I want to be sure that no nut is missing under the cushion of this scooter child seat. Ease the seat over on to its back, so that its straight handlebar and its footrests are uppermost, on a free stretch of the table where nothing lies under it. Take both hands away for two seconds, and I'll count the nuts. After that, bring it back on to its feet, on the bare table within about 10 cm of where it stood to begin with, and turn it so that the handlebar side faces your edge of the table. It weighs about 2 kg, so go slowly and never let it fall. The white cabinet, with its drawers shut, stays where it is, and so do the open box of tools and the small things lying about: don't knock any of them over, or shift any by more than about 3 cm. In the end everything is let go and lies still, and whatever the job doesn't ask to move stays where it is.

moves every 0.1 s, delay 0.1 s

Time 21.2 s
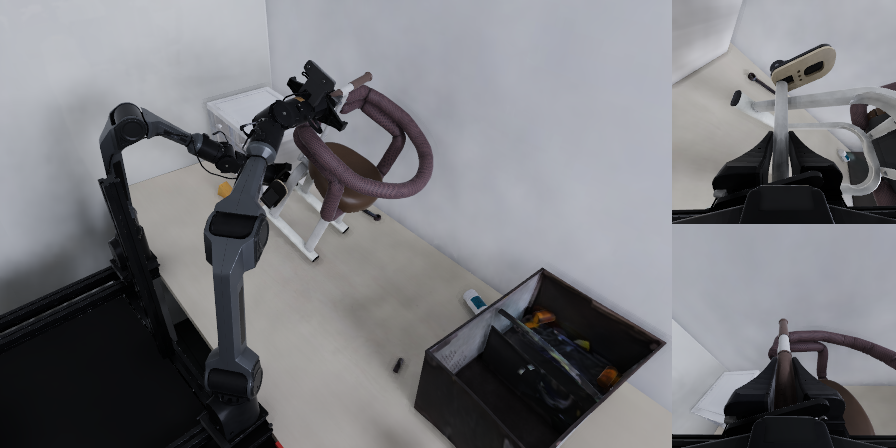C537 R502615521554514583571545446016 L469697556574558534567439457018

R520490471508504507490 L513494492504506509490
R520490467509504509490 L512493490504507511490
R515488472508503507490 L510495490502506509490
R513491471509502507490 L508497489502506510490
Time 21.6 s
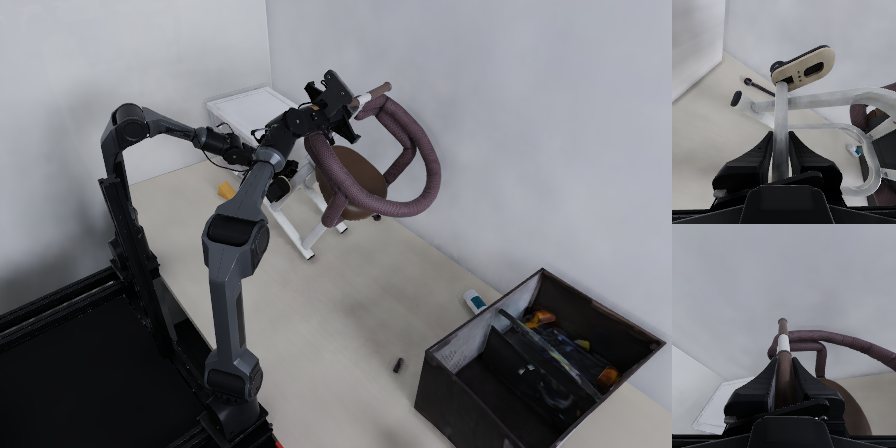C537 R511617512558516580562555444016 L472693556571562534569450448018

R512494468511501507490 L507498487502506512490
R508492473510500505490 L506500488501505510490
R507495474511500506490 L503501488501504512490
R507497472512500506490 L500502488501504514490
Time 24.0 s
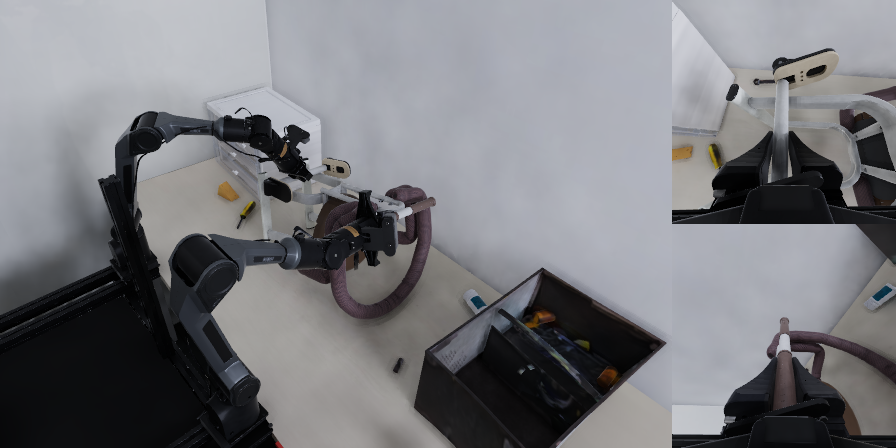C537 R531663468563517575514594467017 L476683544538582543568507427019

R503486490511502498490 L507519490504499506490
R504491490510502499490 L507521490503499506490
R505493489509503499490 L508522490503499506490
R505495490508503500490 L508523490503499506490
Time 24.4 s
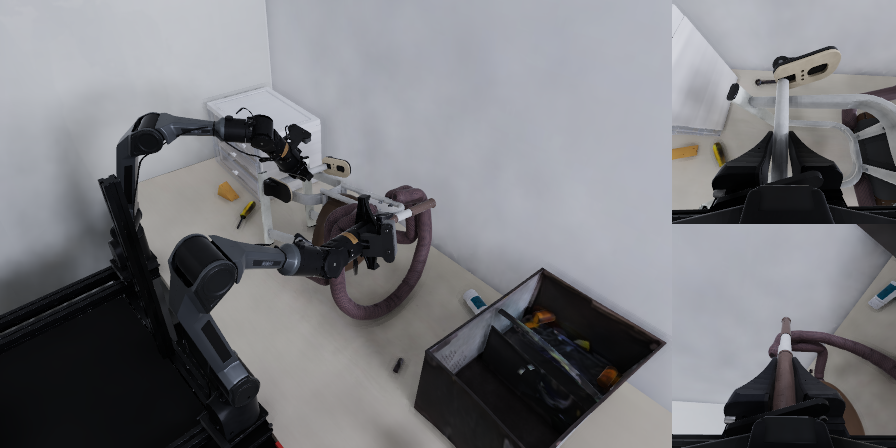C537 R530663467563513576514595472017 L476682543537582545568509427019

R505498490506503500490 L508525490503499506490
R506500490505503500490 L508526490503500506490
R506501490505503501490 L508527490502500505490
R505503491504503501490 L507529491502500505490
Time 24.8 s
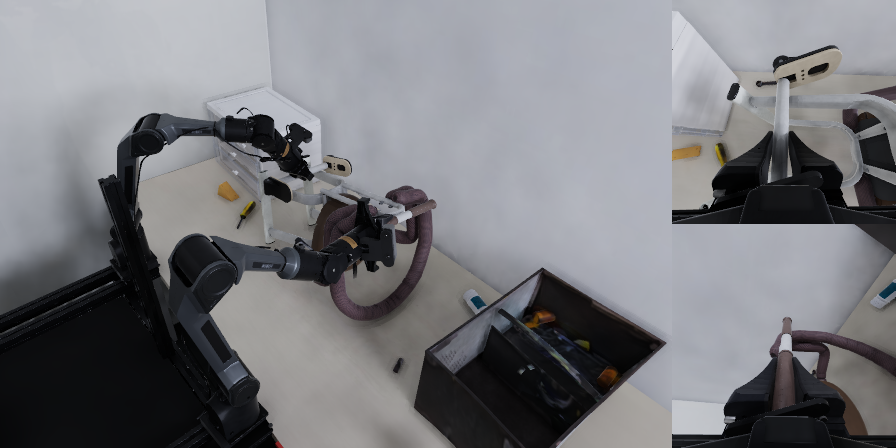C537 R530663466564510576514596475017 L477681543536581546568511427019

R504506490504503501490 L507529491503500506490
R505505491504503501490 L507530491503500506490
R505505492503503501490 L507530491502500505490
R506505492501503501490 L507530491502500505490
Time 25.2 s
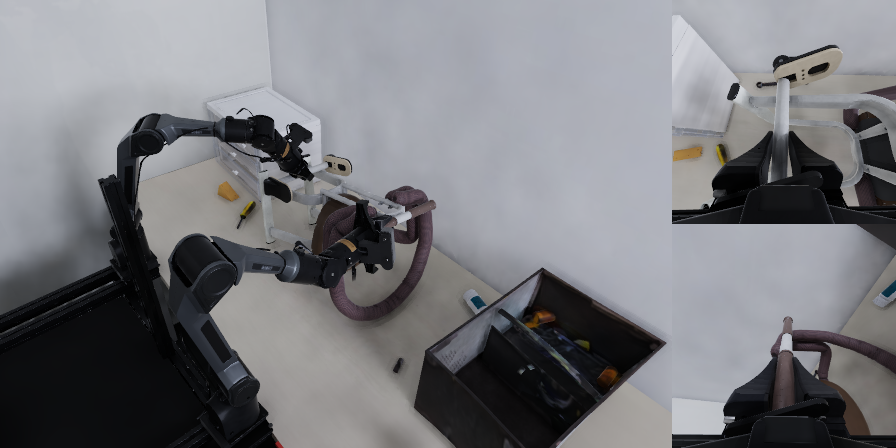C537 R530663465564507577515597478017 L477681543536581547567512427019

R506505493501503501490 L507530491501500505490
R506505493501503501490 L507530491501500505490
R507505493501503501490 L507530491501500505490
R507505493501503501490 L507530491501500505490
R507505493501503501490 L507530491501500505490
R507505493501503501490 L507530491501500505490
R507505493500503501490 L507530490501500505490
R507505493500503501490 L507530490501500505490
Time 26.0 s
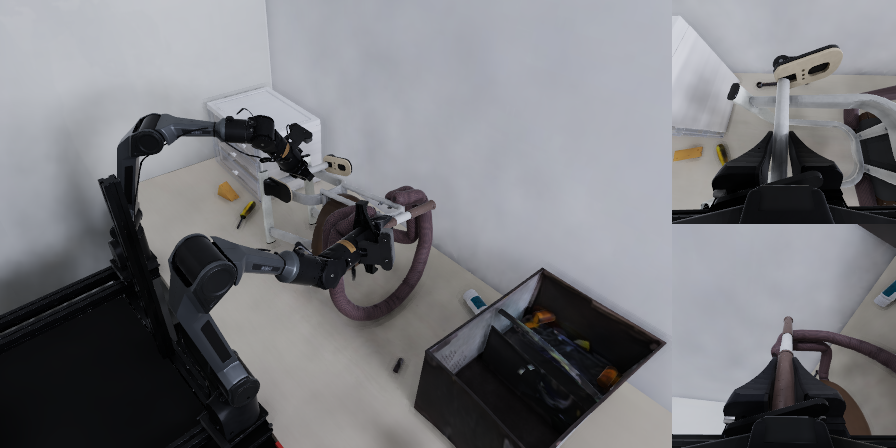C537 R529663465564507577515597479017 L477681543536580547567512427019

R507505493501503501490 L507530490501500505490
R507505493500503501490 L507530491501500505490
R500500500500500500490 L500500500500500500490
hold
L502504498
R502501499 L503503498
R502501498 L504503498
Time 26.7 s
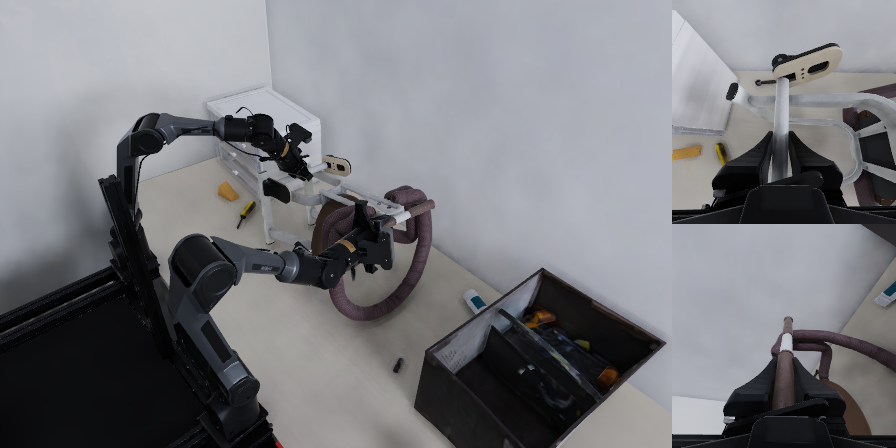C537 R529663465563507577515597479017 L476681542536582545567511426019

R502501498 L504503498
R499502498 L501507498
R496502498500501499490 L499511498502500498490
R494503498500501498490 L497515498502500497490
R494503498 L498516498502500498490
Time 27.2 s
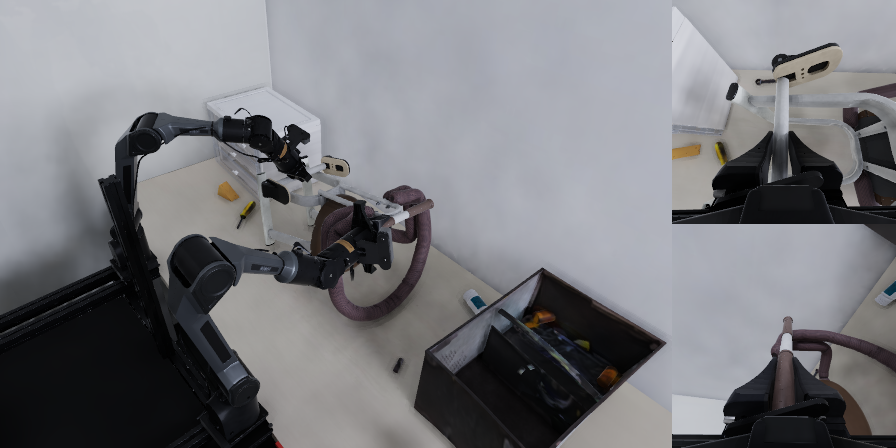C537 R528663465563506578516596479017 L475682542537581545567510427019

R496503497501501499490 L501513499
R497503497501502499490 L502513499502500499490
R497503496 L502514499502501498490
R497503497 L502515499
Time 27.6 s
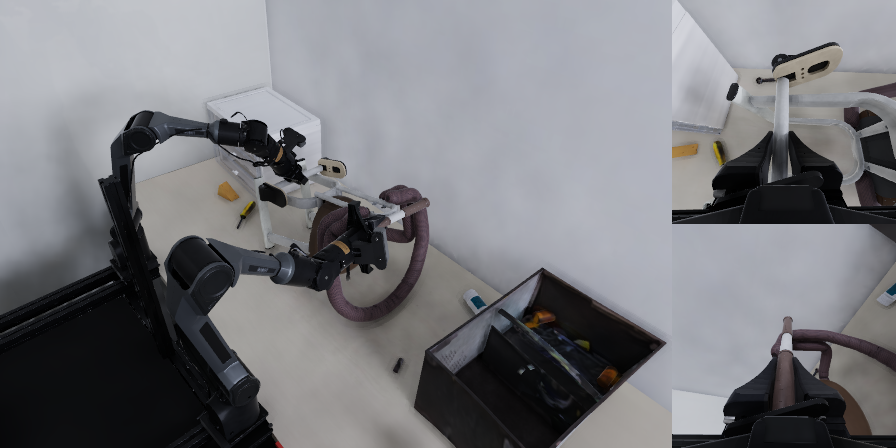C537 R526663466563505578519596478017 L473685542538580546568509427019

R497503496501502500490 L502515498
R497503497501501499490 L502516499501500499490
R499503498 L503516500
R500503498 L504515500
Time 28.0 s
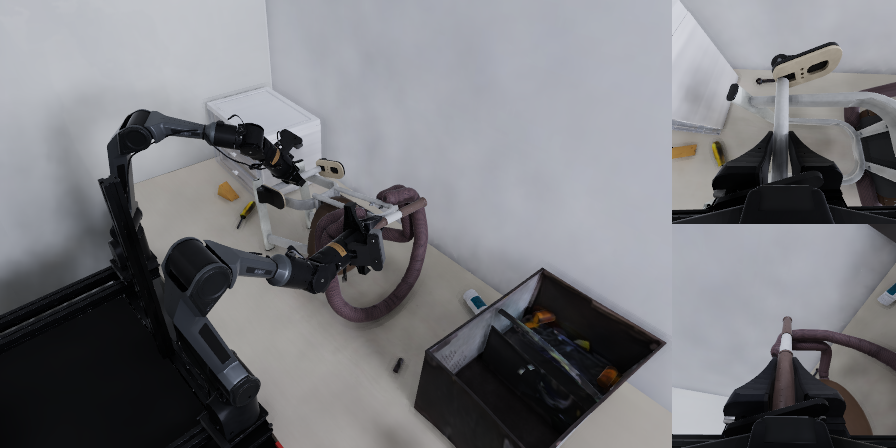C537 R524663465563504578520596479017 L472685542540579547568509427019

R501503499 L504515500
R501503499 L504515501
R501502499 L505515501
R501502499 L505515501
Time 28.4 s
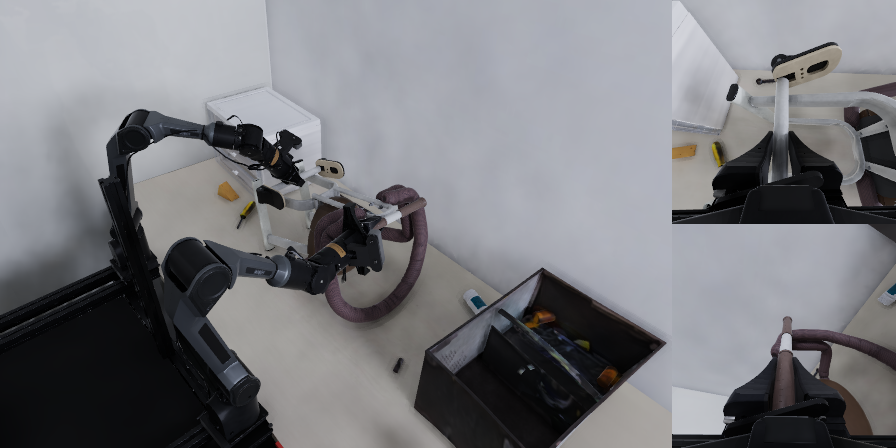C537 R524663465563503578520596480017 L472685542541578547568508427019

R502503499 L505515501
R502503499 L505515501
R501502499 L505515501
R501502499 L505515501
R501503499 L505515501
R501502499 L504515501
R502502499 L504515500
R502502499499501500540 L504515500500500501534
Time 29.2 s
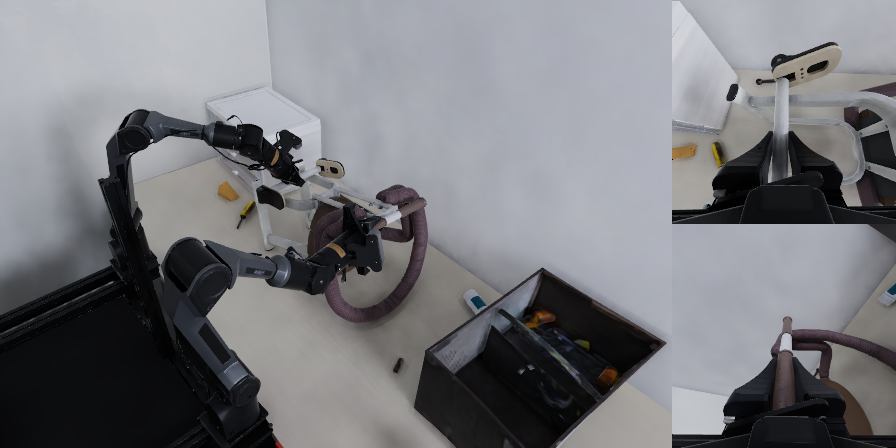C537 R524663465563503578520596480017 L472685542541578547567508427018

R501502499500501500540 L504515501500499501534
R502502499500501500540 L504515500501500502526
R501498500500501500528 L500516497501501504507
R501496501500500500513 L498512496500501504500
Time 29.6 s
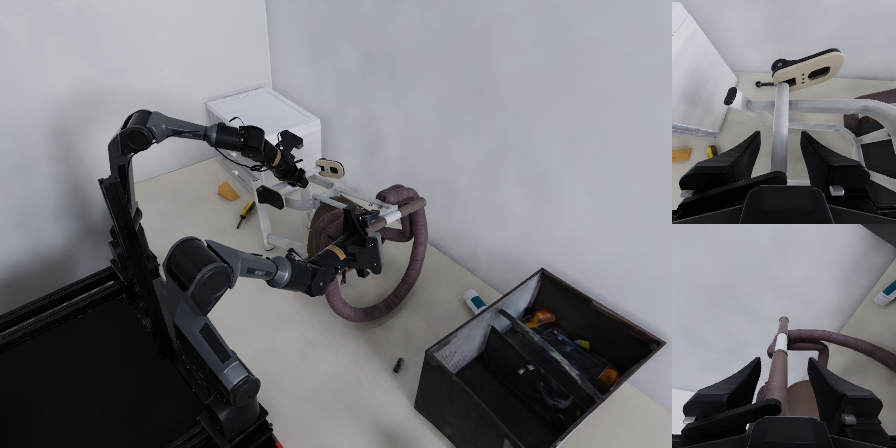C537 R524665464564504577520596479064 L474686543542577548569507428051

R500497501500500500505 L498506496
R500497501 L499502497
R500497501 L499501497
R500497501 L499501497
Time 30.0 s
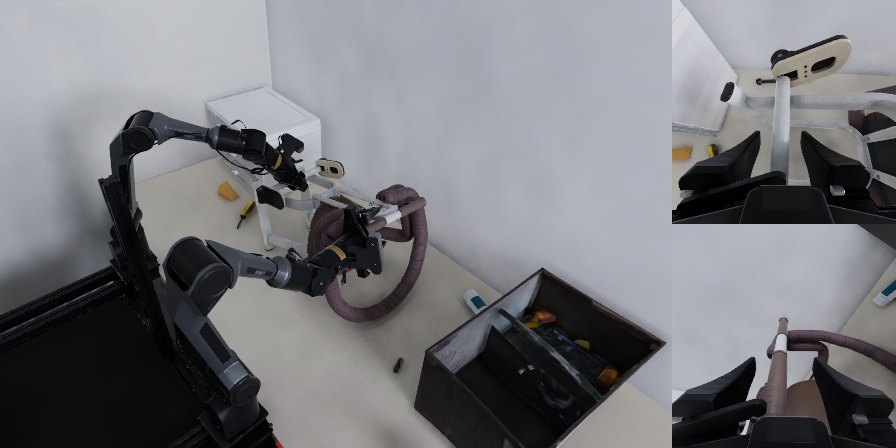C537 R525665464564504577520596478073 L473688543541578548569508428051

R499498501 L499501498
hold
R500496492501502499500 L498490498500500499500
R501494482502504499500 L497480496500500497500
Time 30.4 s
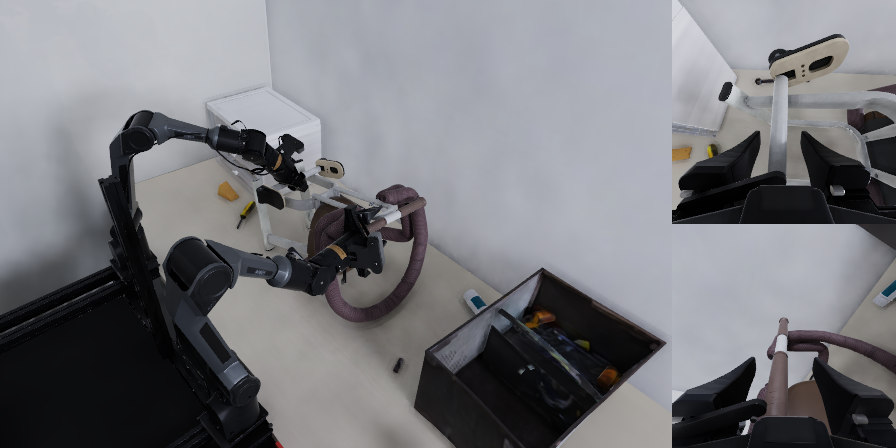C537 R525665464564504577520596478073 L473688543541578547568509427051

R502493471502506499500 L492467494499501495500
R503494464502508499500 L489455493498501492500
R502497468501507499500 L489457494498501492500
R501497467500507499500 L479469500498501493500
